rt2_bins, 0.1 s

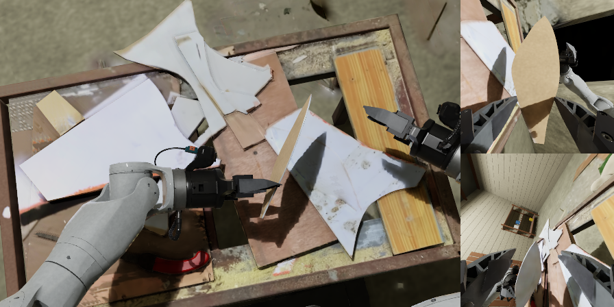R 382 -311 207, 70 68 -21, 10 -39 -92, 78. L 298 -101 156, -12 -97 -22, -17 -20 97, 63. Camera 98 13 1205, 26 -5 -97, -19 -98 0

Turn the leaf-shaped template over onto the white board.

0 138 120 132 105 128 134 0 128 122 123 142 109 116 93
